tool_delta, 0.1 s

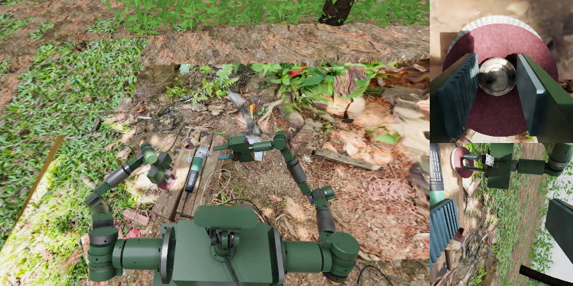R 43 984 629, -90 42 9, -42 -91 4, 70. L -229 1231 610, 24 97 -9, -36 0 -93, 29. Camera 1267, 2 82 57, 100 -2 0

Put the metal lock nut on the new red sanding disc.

R501497504500500500499 L499500504500500500471
